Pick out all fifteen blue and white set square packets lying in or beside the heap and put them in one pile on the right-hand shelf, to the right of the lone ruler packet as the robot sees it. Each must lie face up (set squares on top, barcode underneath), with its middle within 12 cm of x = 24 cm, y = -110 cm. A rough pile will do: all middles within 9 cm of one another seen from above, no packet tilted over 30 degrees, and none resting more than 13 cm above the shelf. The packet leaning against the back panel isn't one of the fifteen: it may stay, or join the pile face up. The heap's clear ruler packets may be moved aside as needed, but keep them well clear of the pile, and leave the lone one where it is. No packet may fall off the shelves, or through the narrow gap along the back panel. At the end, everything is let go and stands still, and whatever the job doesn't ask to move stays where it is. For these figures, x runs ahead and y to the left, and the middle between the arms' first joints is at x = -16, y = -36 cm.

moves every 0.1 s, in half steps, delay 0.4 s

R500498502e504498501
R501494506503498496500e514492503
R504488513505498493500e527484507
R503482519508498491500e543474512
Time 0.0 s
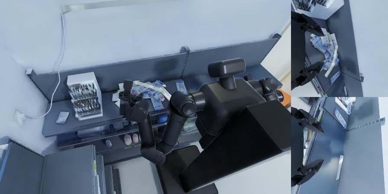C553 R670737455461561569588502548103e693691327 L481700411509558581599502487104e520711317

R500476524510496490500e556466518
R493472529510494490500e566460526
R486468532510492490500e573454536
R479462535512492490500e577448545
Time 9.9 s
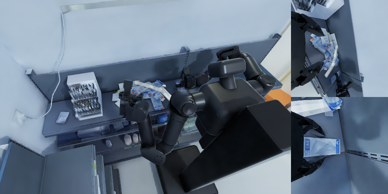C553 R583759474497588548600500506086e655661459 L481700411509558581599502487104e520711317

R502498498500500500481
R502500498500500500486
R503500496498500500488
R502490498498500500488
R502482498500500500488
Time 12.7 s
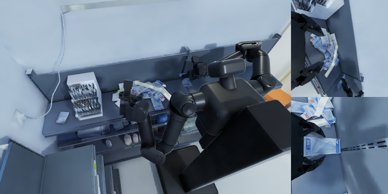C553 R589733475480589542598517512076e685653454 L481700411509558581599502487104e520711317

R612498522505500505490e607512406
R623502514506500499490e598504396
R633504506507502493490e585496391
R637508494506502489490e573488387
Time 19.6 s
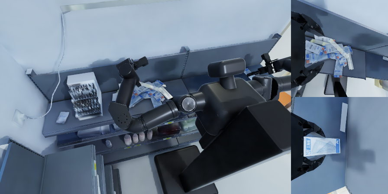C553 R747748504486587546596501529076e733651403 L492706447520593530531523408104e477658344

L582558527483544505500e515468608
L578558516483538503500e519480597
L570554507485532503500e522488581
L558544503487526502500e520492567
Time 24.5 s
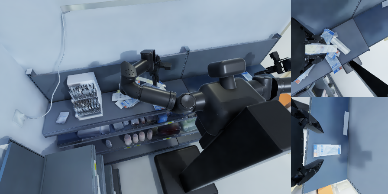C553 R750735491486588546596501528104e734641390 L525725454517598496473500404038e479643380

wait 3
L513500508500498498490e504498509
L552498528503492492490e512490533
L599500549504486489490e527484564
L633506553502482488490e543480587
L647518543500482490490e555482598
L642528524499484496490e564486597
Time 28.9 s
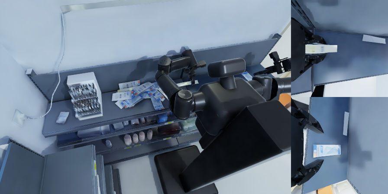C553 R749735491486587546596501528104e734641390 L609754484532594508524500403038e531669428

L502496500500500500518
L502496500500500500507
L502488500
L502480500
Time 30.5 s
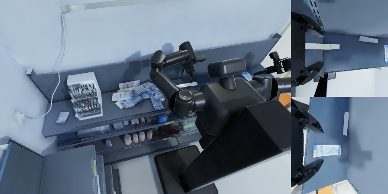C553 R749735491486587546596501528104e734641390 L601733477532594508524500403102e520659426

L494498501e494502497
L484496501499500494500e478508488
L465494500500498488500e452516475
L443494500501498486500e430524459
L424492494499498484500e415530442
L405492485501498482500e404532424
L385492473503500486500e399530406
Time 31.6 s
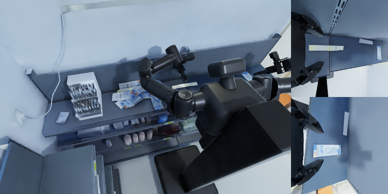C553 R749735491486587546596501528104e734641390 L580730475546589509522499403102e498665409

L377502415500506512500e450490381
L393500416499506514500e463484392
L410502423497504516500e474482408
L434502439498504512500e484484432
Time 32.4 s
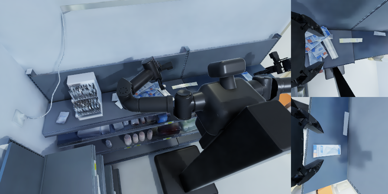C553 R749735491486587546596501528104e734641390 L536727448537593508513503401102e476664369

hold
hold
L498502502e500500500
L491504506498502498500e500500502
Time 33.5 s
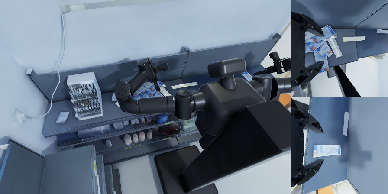C553 R749735491486587546596501528104e734641390 L529729449539592505511501401102e476663366

L396516512501500496500e500496502
L390516502502502498500e500494502
L385514493e500494502
L383510485504500503500e500494502
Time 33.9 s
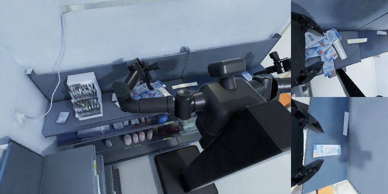C553 R749735491486587546596501528104e734641390 L513732453544590504509500400102e476662366

L386508477504502503500e500496502
L388504467503502505500e500496502
L395504463503500507500e500496500
L409500461503502507500e500496500
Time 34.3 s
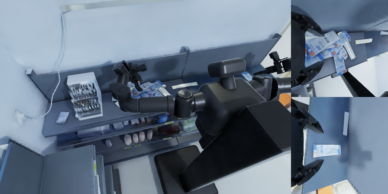C553 R749735491486587546596501528104e734641390 L489736451544589504505502400102e476661367

L420498461503502507500e500496500
L435498466501500506500e500496500
L452498473501500506500e500498500
L472496485e500498500
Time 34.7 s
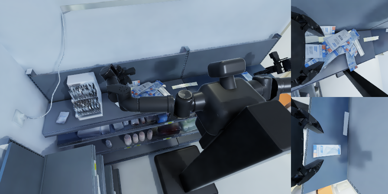C553 R749735491486587546596501528104e734641390 L471736444541591505503504400102e475660367

L487498494e500500502
L496498499
hold
hold
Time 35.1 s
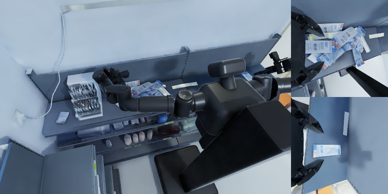C553 R749735491486587546596501528104e734641390 L461736439538592505502505400102e475660366

hold
L499510504502500500483
L497522508506498503483
L497530508506498503486
L497530504506498503494
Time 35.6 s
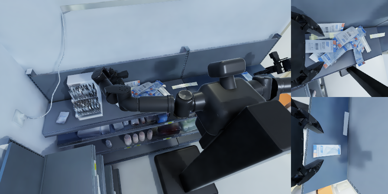C553 R749735491486587546596501528104e734641390 L461736439538592505502505400102e475660366

L493530505506498503500
L495526503504500503500
L495528505506498503500
L499530508508498503500
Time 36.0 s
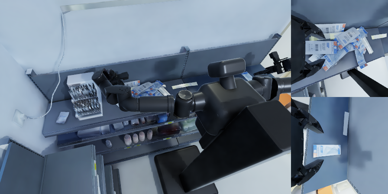C553 R749735491486587546596501528104e734641390 L460741441536593511504510401086e476661366

L497532504506498503500
L498528502504498503500
L498526502
L501528504
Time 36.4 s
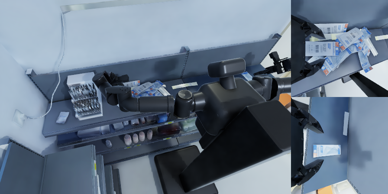C553 R749735491486587546596501528104e734641390 L459745442533593516505515401086e476662367

L503526505
L506522503
L504516503
L504510501
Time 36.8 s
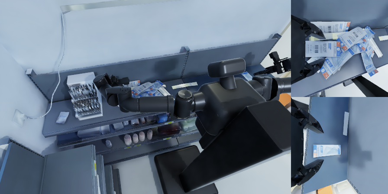C553 R749735491486587546596501528104e734641390 L458750443532593518506517402086e476663367

L502504500500500500493
L500500500502500500493
L498498500500500500477
L498496498500500500480
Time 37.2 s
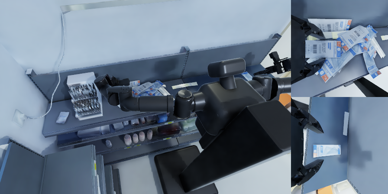C553 R749735491486587546596501528104e734641390 L459753444532593517505516402086e476665369

L498498500500500500486
L500498502500500500487
L500490502500500500487
L502480502
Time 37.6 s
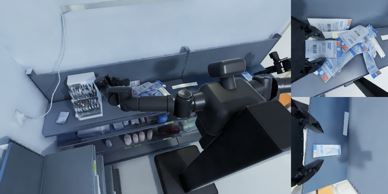C553 R749735491486587546596501528104e734641390 L459753443532593517505516402076e476665369

L500466500
L499456496
L504448480
L506444467
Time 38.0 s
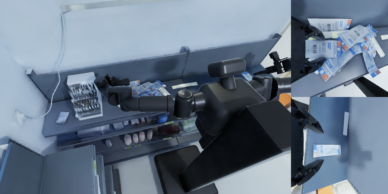C553 R749735491486587546596501528104e734641390 L459751443532593517505516401076e476663367

L507442450
L510442443
L511444441
L510444443
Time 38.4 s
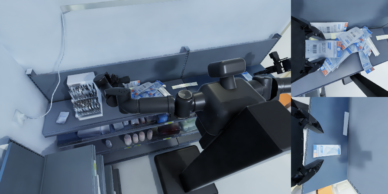C553 R749735491486587546596501528104e734641390 L460743439533593516505516401076e475660359

L506466467
L500486490
hold
hold
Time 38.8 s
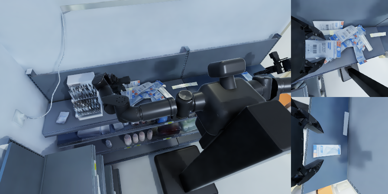C553 R749735491486587546596501528104e734641390 L463732427533593516505516401076e475657346

hold
L507498507502500498490e500500500
L528496525505502493490e499502508
L558492549511504486490e496502520
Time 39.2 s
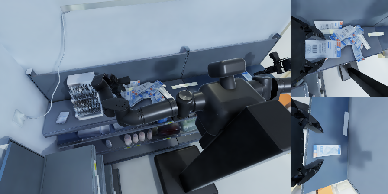C553 R749735491486587546596501528104e734641390 L463730426532593517505516401076e476657342

L590488573514508478490e494504533
L620482589514510470490e494506546
L647476598515510464490e494508556
L669466600514508458490e495510562
L686458595511508451490e498510569
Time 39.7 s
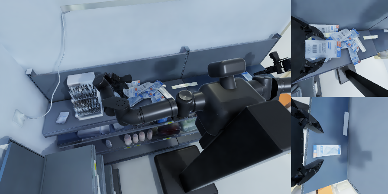C553 R749735491486587546596501528104e734641390 L476728437544586524505524403076e475657347

L695448588508508447490e502512576
L701442579502506443490e506514580
L703440568494504442490e511516583
L699444555486502443490e515516584
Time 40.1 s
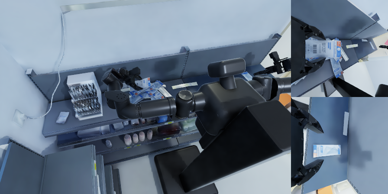C553 R749735491486587546596501528104e734641390 L510719458571564530512532406076e475659359

L693446543480500443490e521516585
L683456531473500446490e525518584
L673466521466500451490e530518581
L664480514461500456490e535520577
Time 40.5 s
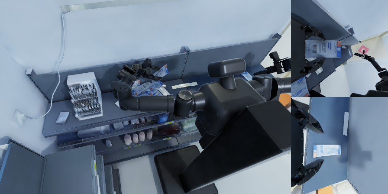C553 R749735491486587546596501528104e734641390 L545706471589534530523523405076e477661372

L654492504458500462490e538518572
L643506494455500469490e539518566
L633518484453502477490e538516560
L620522477455504482490e539516554
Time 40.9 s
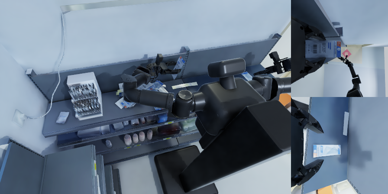C553 R749735491486587546596501528104e734641390 L578697479596506529529491405076e482665387

L607528473460504487490e536514547
L591530470465504492490e534512539
L575528469470504495490e527510531
L553520475478502496490e520508522
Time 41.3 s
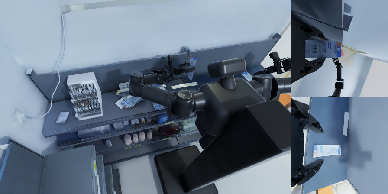C553 R749735491486587546596501528104e734641390 L604699478595497530526456414076e489668399

L532514481486502497490e512504512
L514508490494502499490e507502505
L507504497
L504502499
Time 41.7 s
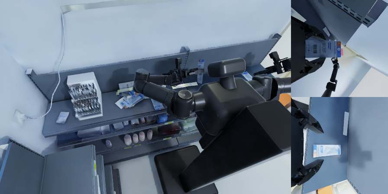C553 R749735491486587546596501528104e734641390 L618703473596499529522438425076e494669405

hold
hold
hold
hold
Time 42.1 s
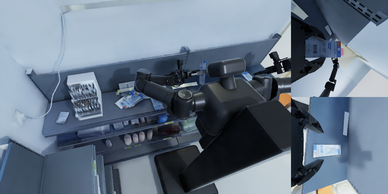C553 R749735491486587546596501528104e734641390 L620704472596499528521436426076e495670406

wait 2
R487502504500498502500e499502504
R453510514500492510500e500506512
R400524523502482521500e500512524
R351534528504472531500e498518534
R310540518503466541500e498526544
R279538507501464549500e495536550
R260528491502462557500e493544552
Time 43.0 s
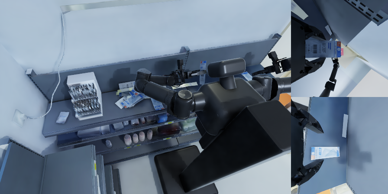C553 R736737495473584547593510537104e734643393 L620704472596499528521436426076e495670407

R251512471503462564500e490552553
R257498450502466569500e487560550
R272478434501470573500e484568546
R298462427501474573500e480572541
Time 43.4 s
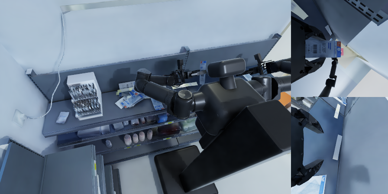C553 R696741498438568539575535557104e733649401 L620704472596499528521436426076e495670407

R327448424503480574500e478578533
R359444424501488571500e476582522
R394446426500494569500e474582511
R423448433499500563500e473578505
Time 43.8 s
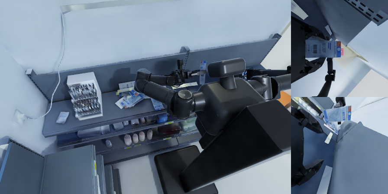C553 R650734487406525524534562571104e730662410 L620704472596499528521436426076e495670407

R446456441498504555500e474570497
R465464449498508546500e475564493
R479472458499510540500e477554490
R488480465498510532500e479544490
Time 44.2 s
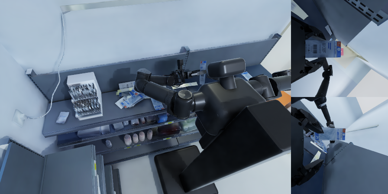C553 R627721475405476519498567574104e725677414 L620704472596499528521436426076e495670407

R492490474498508522500e486532489
R497494483498504512500e493518493
R499498492e499506496
hold
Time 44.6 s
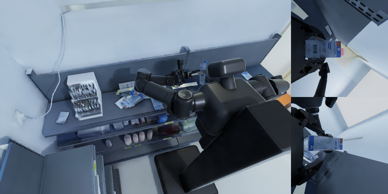C553 R622714467417450525484565575104e721688413 L620704472596499528521436426076e495670407

hold
hold
hold
hold
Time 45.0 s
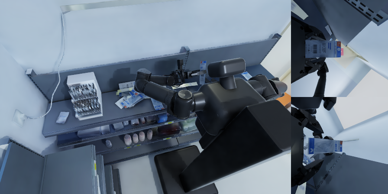C553 R622714464420446527482565574104e719691412 L620704472596499528521436426076e495670407

hold
R488498498
R476498496
R480500496
R480500496
R476500496
R483498495
R480498496
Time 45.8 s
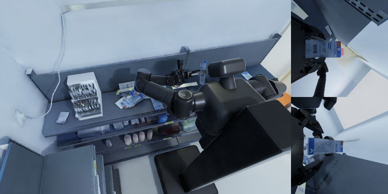C553 R619713464421446527482564574104e718692412 L620704472596499528521436426076e495670407

R474500495
R481498494
R492500499500500500460
R496502501500500498460
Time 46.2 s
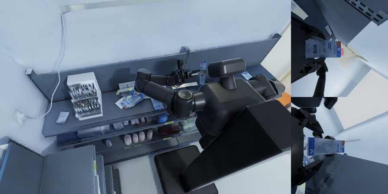C553 R615713463420446527482564574104e717694412 L620704472596499528521436426076e495670407

R496502499500500498464
R498502500500500500480
R498500500500500500488
R498500500500500500487
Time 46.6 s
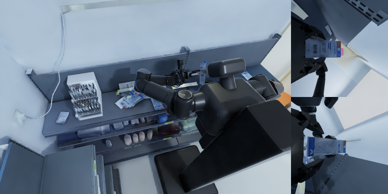C553 R613713462420446527482564574083e716695412 L620704472596499528521436426076e495670407

R498500498500498500487
hold
L498500500500500500528
L496498499500500500528
L496496499500500500523
L494496499500500500510
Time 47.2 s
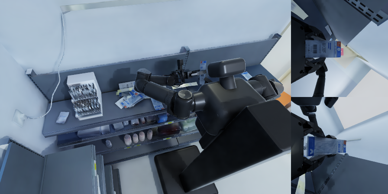C553 R613713463420446528482564574076e716695412 L620704472596499528521436426076e495670407

R517482505 L474478495
R533464510 L453460489
R548448515 L433442490
R554440514 L425434488
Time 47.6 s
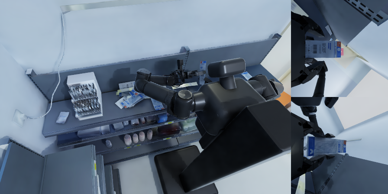C553 R612713462420446527481564574076e717693412 L620704472596499528521436426103e494669405

R535462508 L450454495
R511486504 L479478502
L498494500
L500496500
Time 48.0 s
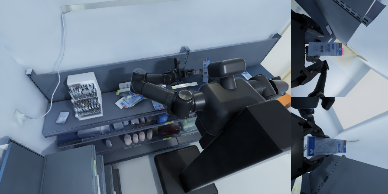C553 R622703465420446527481564574076e722687412 L608695469596500528521435427103e488664399

L500496500
L498496500
L498496500
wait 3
R503510505501500492490e504492501
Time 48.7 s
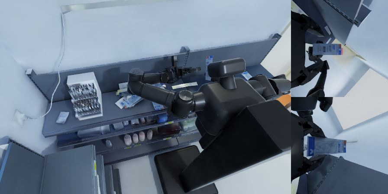C553 R622702465420446527481564574076e724683412 L606693469596499528521436427103e486662396

R515540519499500471490e514470501
R541586542498502445490e525438496
R588626565496506420490e532412490
R655650587496516400490e535392476
R738652600496528387490e534382459
R820630595495540383490e527382442
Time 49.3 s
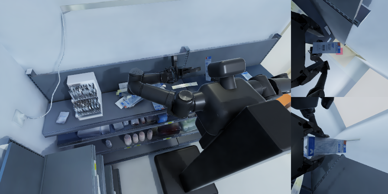C553 R627714470409470527499568573076e727673410 L606693469596499528521436426103e486662396

R716564556496528430490e513430460
R743534536498532435490e509436451
R825528514493544415490e506430434
R758504512497538438490e503446448
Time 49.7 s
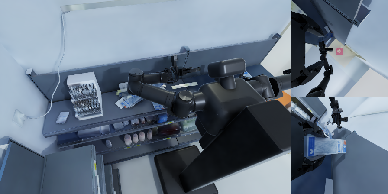C553 R668742485416535542555552565076e732656404 L606693469596499528521436426103e486662396

R718478487498532453490e500460453
R723480468495534450490e498464453
R703470466498532457490e498468457
R578484484499512484490e499488482
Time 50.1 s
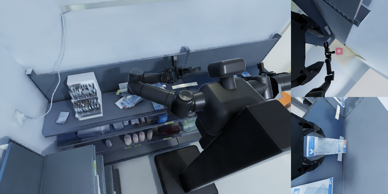C553 R720746490454568557586520546076e734643394 L606693469596499528521436426103e486662396

R515498497
hold
hold
hold
